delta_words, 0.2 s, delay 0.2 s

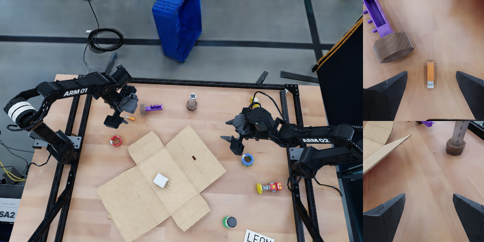R 187 933 347, -75 61 27, 38 5 93, 61. L -212 956 422, 32 94 -12, -34 -1 -94, 64. Camera 992, 1 92 38, 100 -1 0

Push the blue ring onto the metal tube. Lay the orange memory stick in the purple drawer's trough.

R right 37 down 5 near 47 tipnear 5 cw 3 tipright 11 open 1 L away 1 tipaway 0 open 1
